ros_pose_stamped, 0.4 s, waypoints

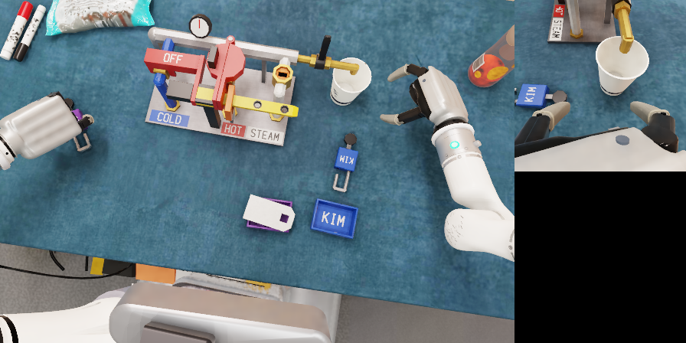R 459 -253 92, 10 73 -67, 99 -8 6, 69, tips -3 55 127, -2 142 134, -9 86 77, -27 85 72, -46 91 69. L 315 361 66, 36 23 -91, 60 -80 3, 66, tips -2 54 136, -1 139 144, 10 86 85, 28 87 81, 46 93 78. Camera 127 -52 755, 22 4 -97, 15 -99 -1
right_pose: {position: {x: 0.4594, y: -0.2530, z: 0.0924}, orientation: {x: -0.664, y: -0.629, z: -0.315, w: 0.253}}
right_gripper: {position: 0.0690}
right_thumb: {thumb_x: -0.0030, thumb_y: 0.0547, thumb_z: 0.1272}
right_index: {index_x: -0.0025, index_y: 0.1422, index_z: 0.1342}
right_middle: {middle_x: -0.0089, middle_y: 0.0861, middle_z: 0.0770}
right_ring: {ring_x: -0.0268, ring_y: 0.0854, ring_z: 0.0721}
right_little: {little_x: -0.0458, little_y: 0.0905, little_z: 0.0689}
left_pose: {position: {x: 0.3151, y: 0.3608, z: 0.0658}, orientation: {x: -0.925, y: -0.310, z: -0.211, w: 0.054}}
left_gripper: {position: 0.0663}
left_thumb: {thumb_x: -0.0022, thumb_y: 0.0544, thumb_z: 0.1358}
left_index: {index_x: -0.0013, index_y: 0.1395, index_z: 0.1442}
left_middle: {middle_x: 0.0098, middle_y: 0.0861, middle_z: 0.0852}
left_ring: {ring_x: 0.0277, ring_y: 0.0870, ring_z: 0.0806}
left_little: {little_x: 0.0463, little_y: 0.0931, little_z: 0.0779}

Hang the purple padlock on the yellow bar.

right_pose: {position: {x: 0.4068, y: -0.2817, z: 0.1307}, orientation: {x: -0.551, y: -0.792, z: -0.235, w: 0.120}}
right_gripper: {position: 0.0756}
right_index: {index_x: -0.0025, index_y: 0.1413, index_z: 0.1342}
left_pose: {position: {x: 0.3181, y: 0.3666, z: 0.0380}, orientation: {x: -0.925, y: -0.282, z: -0.240, w: 0.081}}
left_gripper: {position: 0.0639}
